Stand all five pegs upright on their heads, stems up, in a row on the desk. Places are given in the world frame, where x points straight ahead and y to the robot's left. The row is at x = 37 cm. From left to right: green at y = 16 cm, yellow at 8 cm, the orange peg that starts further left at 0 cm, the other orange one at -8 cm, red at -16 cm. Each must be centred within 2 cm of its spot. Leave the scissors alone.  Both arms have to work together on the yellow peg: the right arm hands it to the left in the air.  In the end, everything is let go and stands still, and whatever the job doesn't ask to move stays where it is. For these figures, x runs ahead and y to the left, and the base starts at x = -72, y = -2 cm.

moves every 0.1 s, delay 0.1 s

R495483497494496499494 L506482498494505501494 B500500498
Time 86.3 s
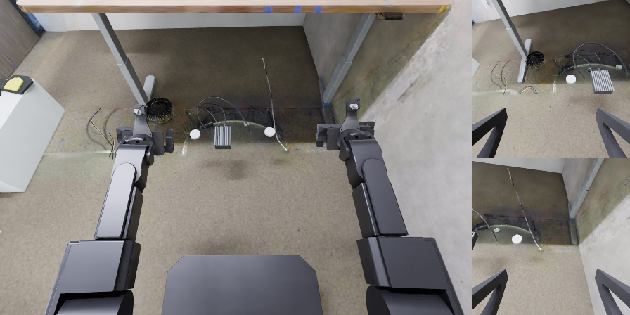C560 R579631352511553584599484497099e585608235 L436634348486555583599515506099e435609231

R487469493487491498494 L512464496488509502494
R487441499491488497489 L512438501492511503490
R488430502493488497493 L513427506494512503493
R485432500492489497489 L515427505493512503489
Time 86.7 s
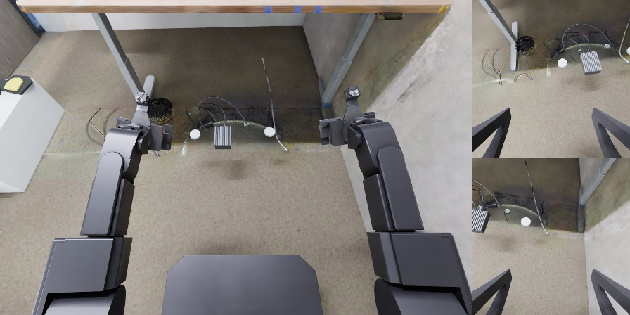C560 R574618348502571571598484514086e589606241 L442622344496573568598515489086e431607237

R483438497491489497493 L515431502492512503493
R483439498491488497490 L515432501492512503490
R486439497490488497493 L514434501492512503494
R487439497490489496489e611389563 L515435501492512503490e387388567
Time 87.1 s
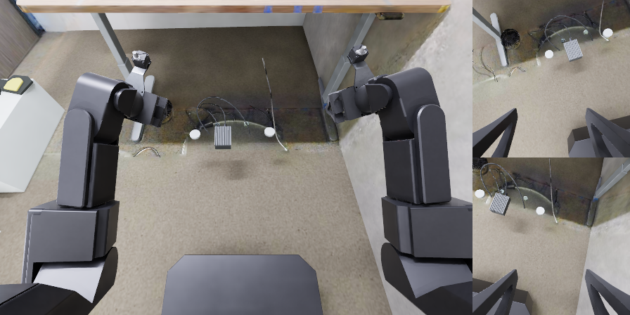C560 R563595346486582555595495531072e601591257 L454598343513583554595504471073e418592254

R501443493490487486493 L498439497491513514493e393359567
R494445491488487490490 L504440494489513511489e438364558
R485446492488486492493e525385544 L515440493488515508493
R485449491488487494489e509397533 L512441495490513507490
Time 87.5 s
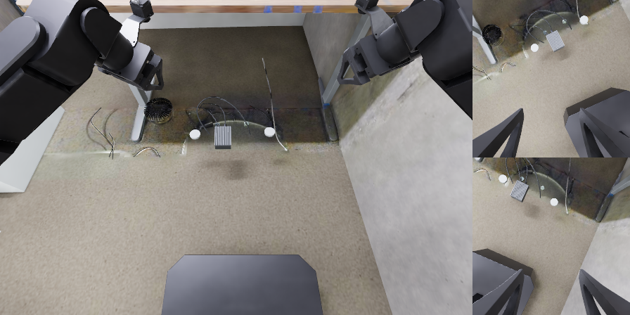C560 R559573342485592535586495550058e626548277 L458574340513593535587506451058e392548275

R492448494489489493493 L509445497489510506494e500404523
R496455496488491494490 L504451499489509506490e506410514
R495461500488492495493e487424510 L500453504490508506493
R500479504493496496500e490454505 L497475504494503503500
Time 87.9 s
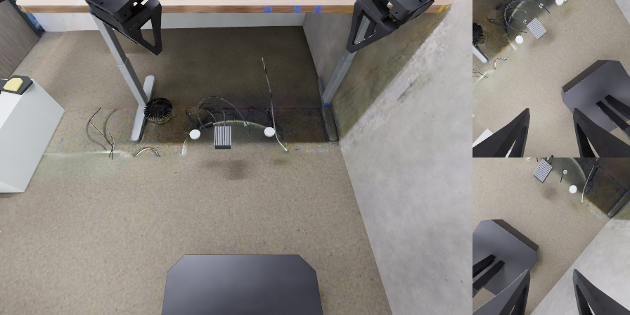C560 R554554337486598515576501564044e626517285 L463554336513598514577499436045e392517284

R502492508500500497500 L497493507
R499506502 L500505502
R498507500 L501504501
R498507500 L501504501
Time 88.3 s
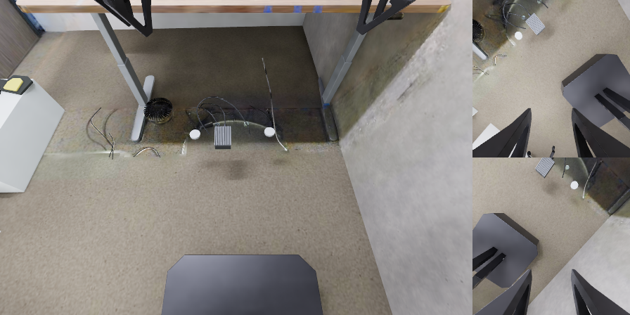C560 R555550339488598516576499564044e625508286 L462552338512598514577500437045e393509284

R498506500 L501503501
R498505501
R499502501
hold
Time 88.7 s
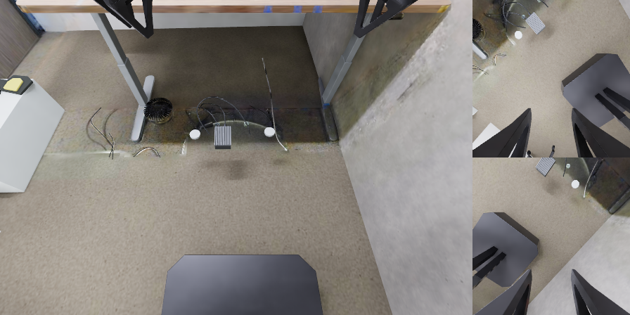C560 R555552339488598515576500565044e625508286 L462552338512598514577500437045e393510285

B505500500
B510500500
B515500500
B519500500
B521500500
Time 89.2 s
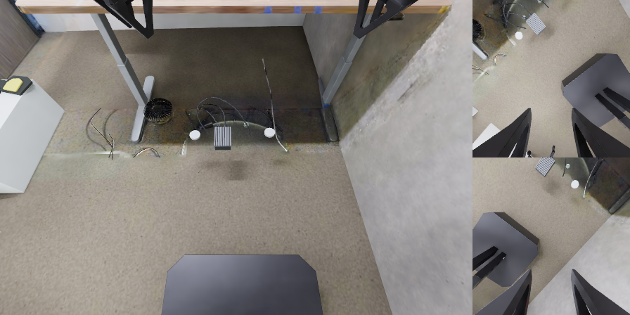C560 R552549340488598515577500564044e622506287 L460550341512598514577500436045e390507288

B521500500
B521500500
B521500500
B520500500
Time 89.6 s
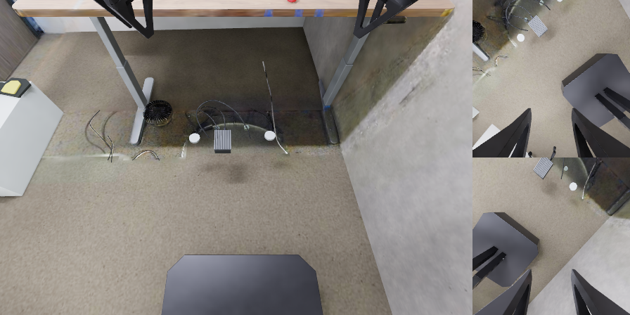C560 R554552337488598514577500564044e624509284 L462553336512598514577500436045e393510283

B520500500
B520500500
B521500500
B521500500
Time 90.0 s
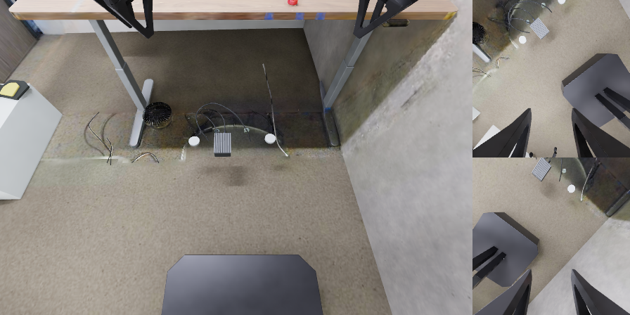C560 R558550343488598515577500563044e627506289 L466550344512598513576500435045e396508291

B521500500
B521500500
B520500500
B520500500
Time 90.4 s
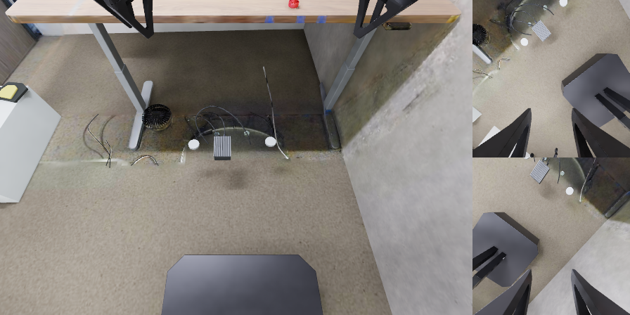C560 R553548341488598515577500564044e623505287 L461549342512598513577500436045e391506289

B520500500
B521500500
B521500500
B521500500
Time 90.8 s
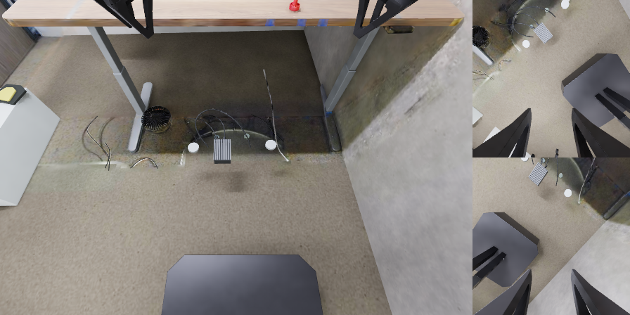C560 R551548340488598515577500564044e621505287 L459549341512598514577500436045e389506288

B521500500
B521500500
B521500500
B520500500
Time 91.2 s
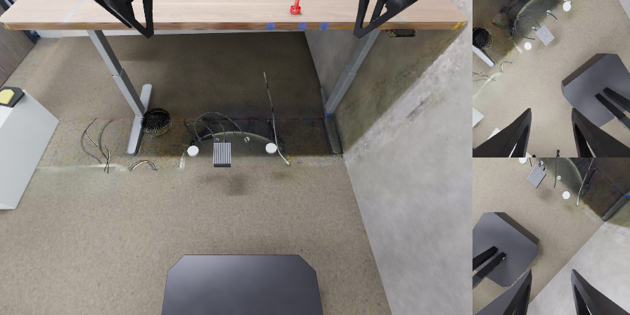C560 R555550341488598515578500563044e624506287 L462550342512598513576500435045e392507290

B520500500
B520500500
B520500500
B521500500
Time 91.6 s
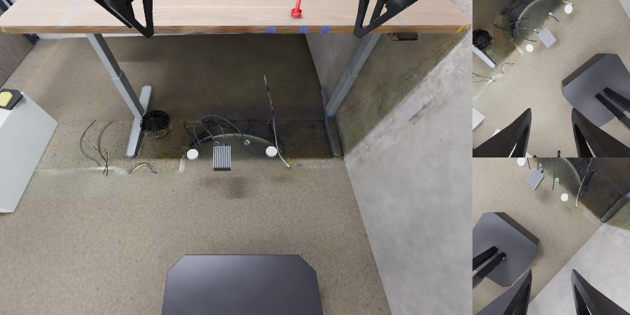C560 R554550337489598515578500562044e623506283 L462550340512598513575500434045e391508288

B521500500
B521500500
B521500500
B521500500
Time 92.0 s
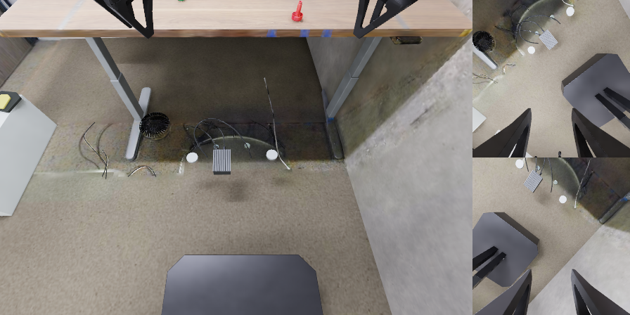C560 R552549341488598515578500563044e622505287 L460549342512598513576500435045e390507290

B520500500
B520500500
B520500500
B520500500
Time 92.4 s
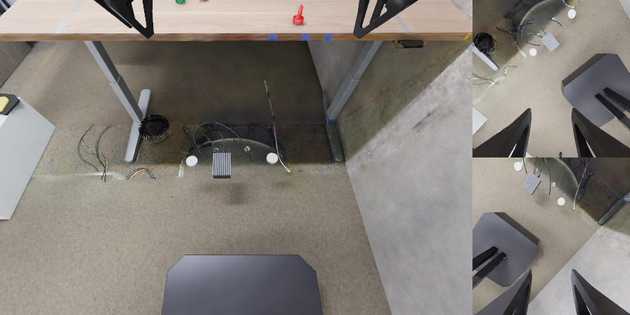C560 R554549340488598515578500563044e623506286 L462550341512598513576500435045e392507289

B521500500
B521500500
B521500500
B521500500
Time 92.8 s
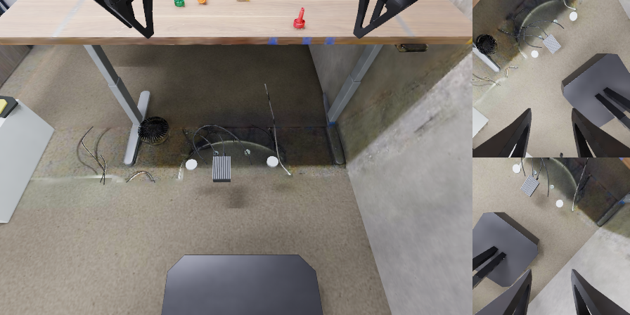C560 R551551340488598515577500563044e621507286 L459551340512598513576500436045e389509288

B521500500
B521500500
B520500500
B520500500
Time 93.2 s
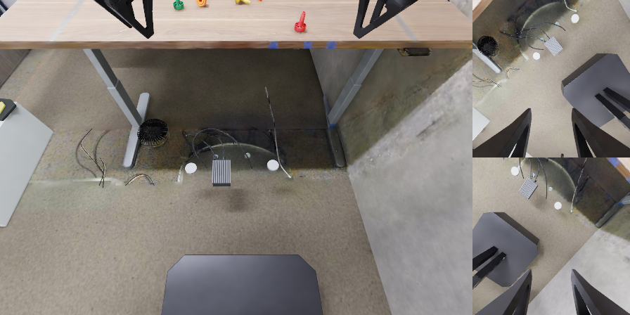C560 R552549339488598515577500564044e622506286 L460550339512598514577500436045e390507286

B520500500
B520500500
B521500500
B521500500
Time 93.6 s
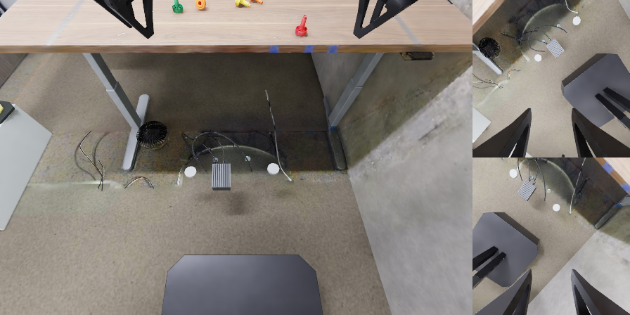C560 R552555340488598515577500563044e621511287 L459555341512598513576500436045e389513289

B521500500
B521500500
B521500500
B520500500
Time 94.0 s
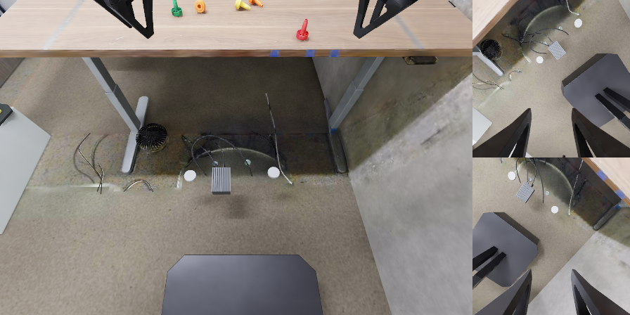C560 R553547345488598515577500563044e622504292 L461548346512598513576500435045e391505294

B520500500
B520500500
B521500500
B521500500
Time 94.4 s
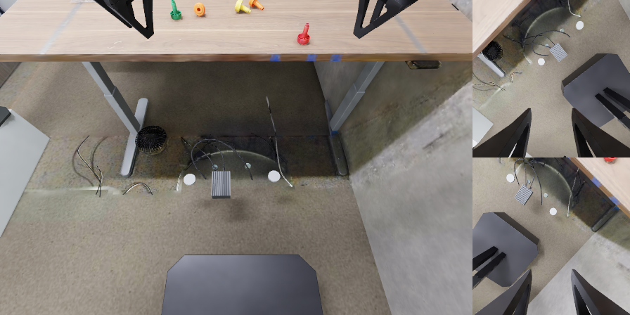C560 R553550339488598515577500564044e622506286 L460550340512598514577500436045e391508287

B521500500
B521500500
B521500500
B520500500
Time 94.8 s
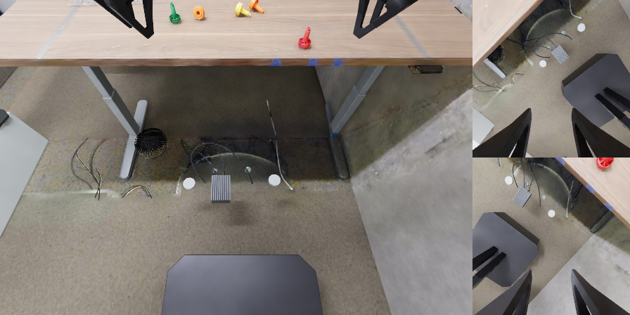C560 R554550340488598515577500563044e623507286 L461551341512598513576500435045e391508288

B520500500
B520500500
B521500500
B521500500
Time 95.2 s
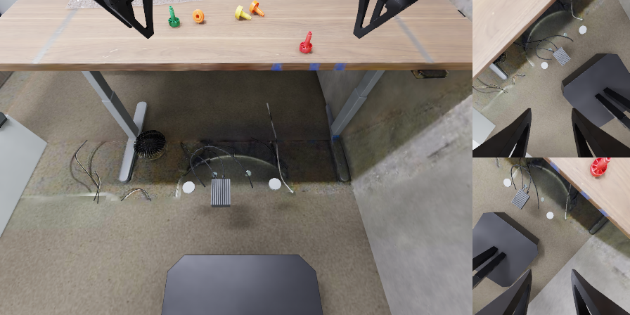C560 R551549341488598514577500564044e621506289 L459550341512598514577500436045e390507288

B521500500
B521500500
B521500500
B521500500
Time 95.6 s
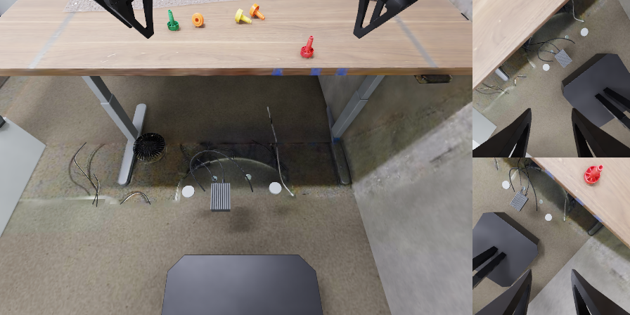C560 R553553338488598515578500563044e622509284 L461553339512598513576500435045e391511287

B520500500
B520500500
B520500500
B520500500
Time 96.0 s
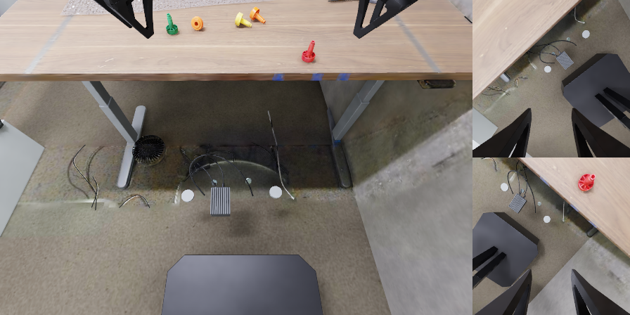C561 R554551340488598515578500563044e623507286 L462551341512598513576500435045e392509289

B521500500
B521500500
B521500500
B521500500
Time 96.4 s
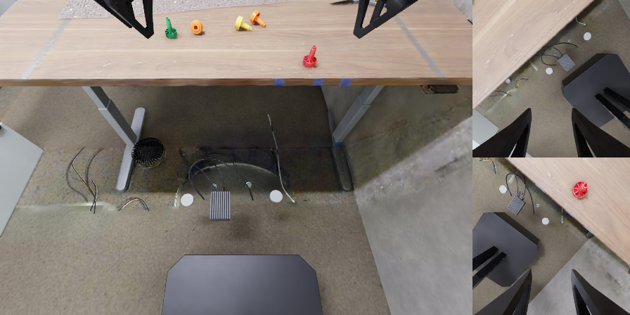C560 R552550340488598514577500564044e622506287 L460550340512598514577500436045e390508286

B521500500
B520500500
B520500500
B520500500
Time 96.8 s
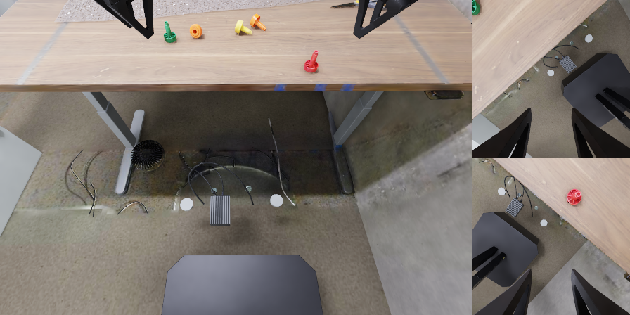C560 R552547341488598515578500563044e621503287 L459547342512598513576500435045e389504290

B520500500
B521500500
B521500500
B521500500
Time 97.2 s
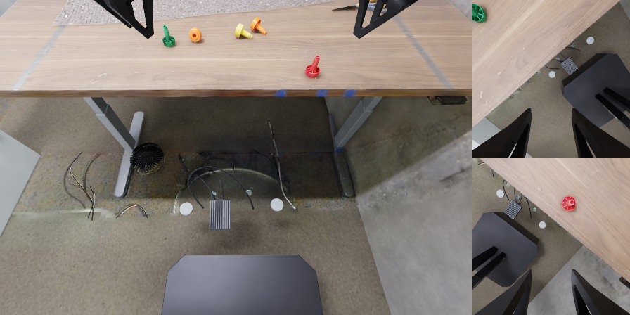C560 R553548340488598515577500563044e622504287 L460549341512598513576500435045e390506289

B521500500
B521500500
B521500500
B520500500
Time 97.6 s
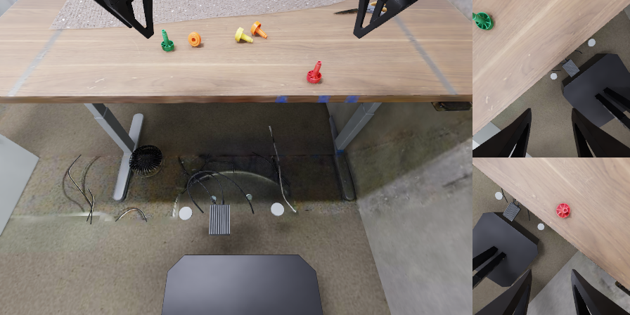C560 R552550339488598515577500563044e622506285 L460550340512598513576500436045e390508287

B520500500
B520500500
B520500500
B521500500
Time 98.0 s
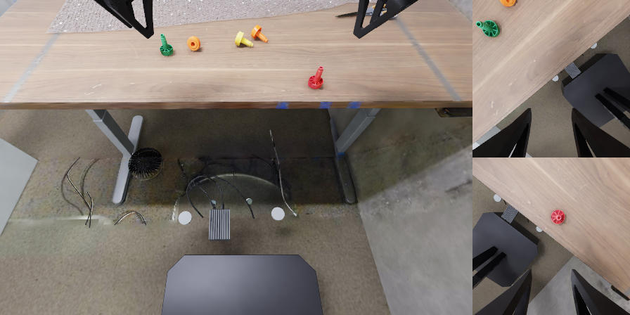C560 R553550342488598515577500563044e622506289 L460550343512598513576500436045e390508290

B521500500
B521500500
B521500500
B521500500
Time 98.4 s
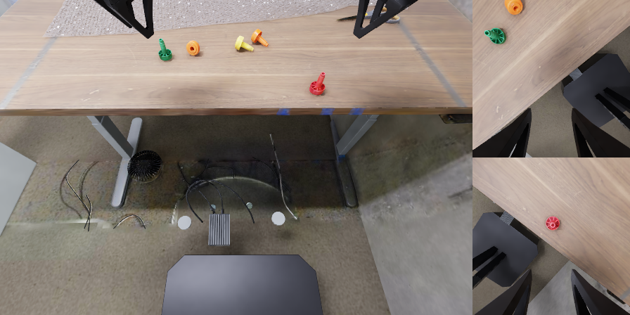C560 R550548336488598515578500563044e619504282 L458548337512598513576500435045e387506285

B520500500
B520500500
B520500500
B520500500
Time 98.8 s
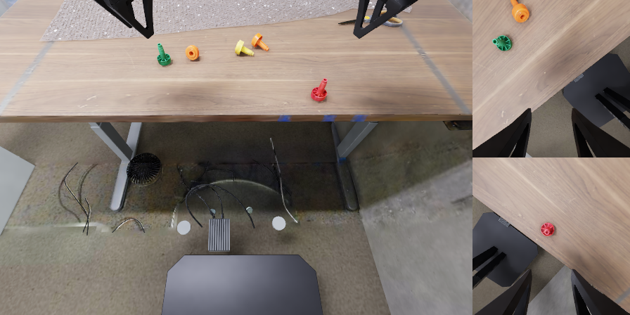C560 R554549341488598515577500564044e623505288 L461549341512598514577500436045e392507288

B521500500
B521500500
B521500500
B521500500
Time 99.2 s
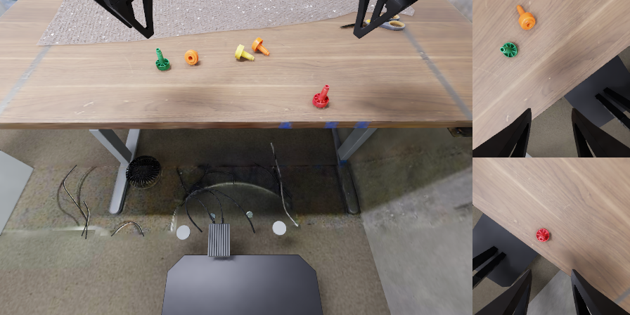C560 R554551340488598515577500564044e624507287 L462551341512598514577500436045e393509288

B521500500
B521500500
B520500500
B520500500
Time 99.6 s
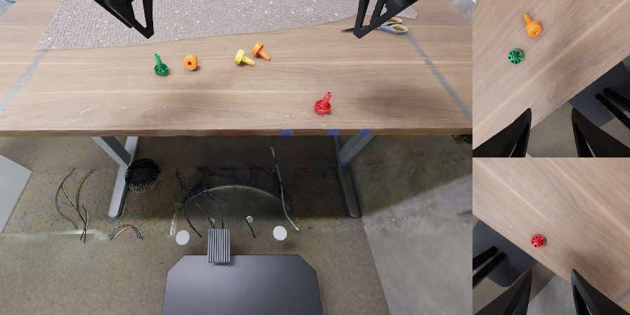C560 R551551342488598515577500563044e620507288 L458551342512598513576500436045e388509290

B520500500
B520500500
B521500500
B521500500
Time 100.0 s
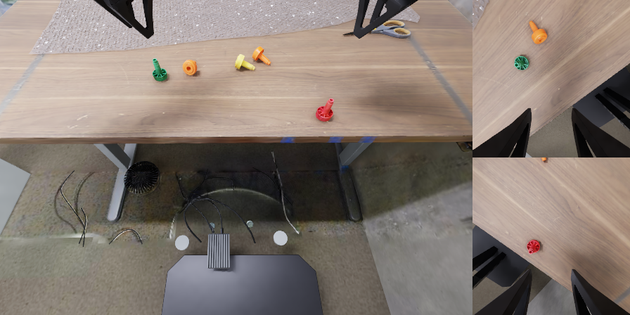C560 R554550340488598515577500564044e623506287 L462550341512598514577500436045e392507288

B521500500
B521500500
B521500500
B521500500
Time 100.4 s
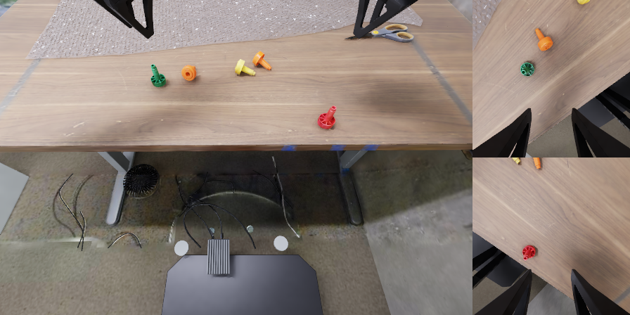C560 R554551342488598515577500564044e624508288 L462552342512598514577500436045e392509289

B520500500
B520500500
B520500500
B520500500
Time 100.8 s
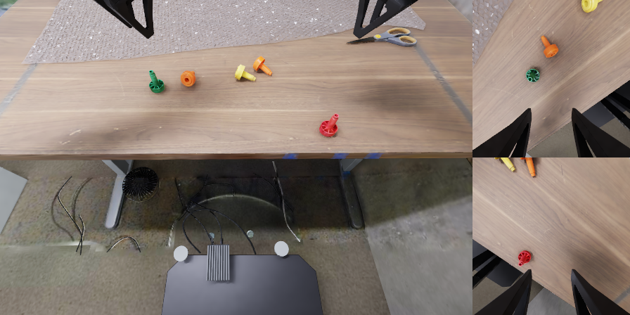C560 R554550341488598515577500564044e624506287 L462550341512598514577500436045e392508288

B516500500
B511500500
B506500500
hold
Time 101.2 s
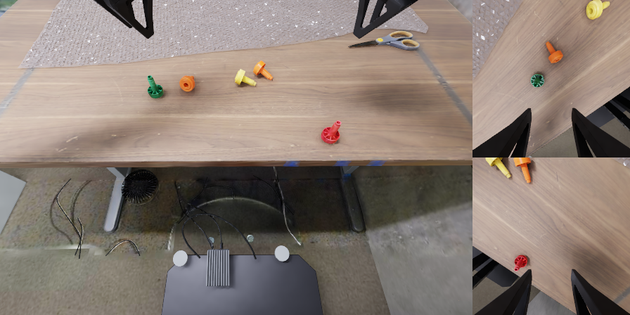C560 R552550339488598515577500564044e622506285 L460550339512598514577500436045e391508287

hold
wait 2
R499505492500498500500 L504506505495495502500
R497510483501496501500 L508513510491490504500
R497516473501495501500 L514517515489489506500e532480525
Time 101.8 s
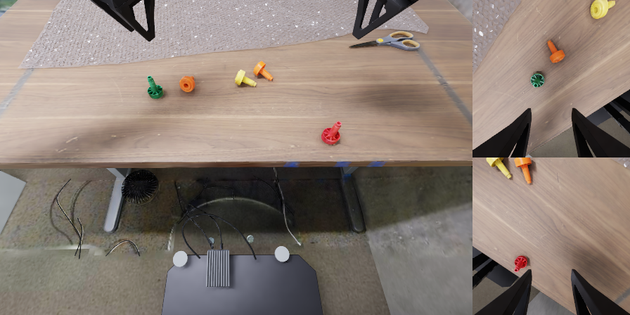C560 R550551337487598515575500566044e623506284 L461555340509599507581497442045e394506290

R500519469501496501500e511493485 L514515518490488506500e535481525
R503520469501497501492e512489484 L511516521491487506492
R504516468501496499492 L511519520491487505492
R499513470503495501500 L512521519490487505500
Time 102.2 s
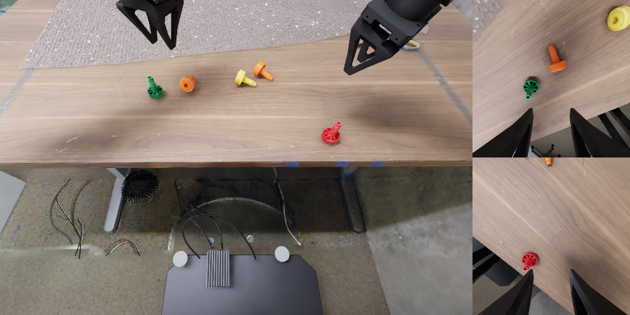C560 R549560326484598515571501570036e625507282 L467562347501600494590496457036e408503299

R499516471502496501500 L510523517490488505500e539493520
R502515477e506496492 L505513513494492504500
R503513482500498500500e504494493 L501507512496493504500
R504508487501498500500 L503505511496492503500
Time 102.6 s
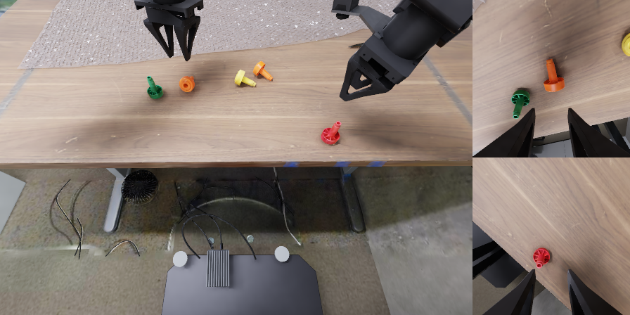C560 R548567317483597515568501573036e627507280 L470570351497598481595497468036e420502306

R503507487 L506509509495493502500e526491508
R503507489501499500500 L505508507496495502500e524490507
R503506491 L498499509500496504500
R504506493 L500497507500496502500
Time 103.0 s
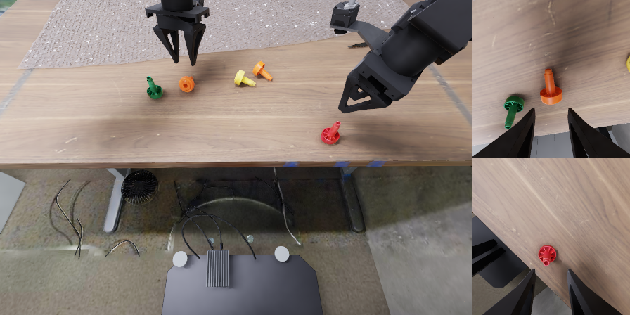C560 R547568314482597516566500575036e627507279 L471575353496597474597498476036e427501308

R504506495501500501500 L502499504498496501500
R504508494e503498495 L503502502496495501500e518492503
R505509494500499500500e503497496 L503505502496495502500e519493504
R505506495 L498502506499496505500
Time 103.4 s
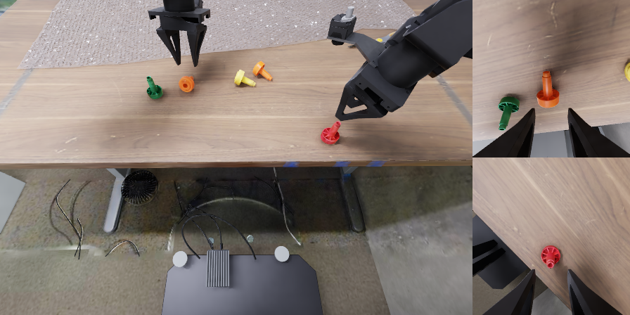C560 R547572312481597515564501576036e627508279 L472578352496595468598498482036e431500309

R503500498 L501498507500496502500
R503499499 L500498504
R504499499 L500498502
R504498500
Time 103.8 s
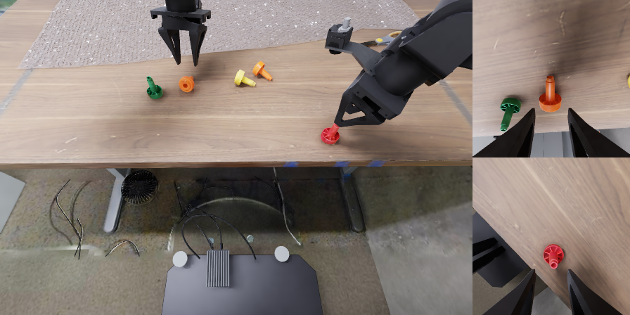C560 R546573312480597516564501577036e627508279 L472577354496595468599500486036e434500310

R504498500
R504498500
R504498500
R503498500
R501498500
hold
